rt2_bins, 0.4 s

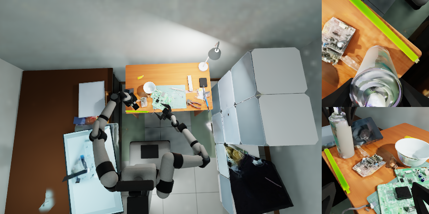R 462 -123 115, 60 77 -24, 79 -61 1, 89. L 519 94 119, -13 -10 -99, -62 78 0, 51. Camera 212 -131 1465, 19 -1 -98, -4 -100 0

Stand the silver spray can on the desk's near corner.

0 128 128 128 128 128 128 2 128 128 126 128 128 128 233
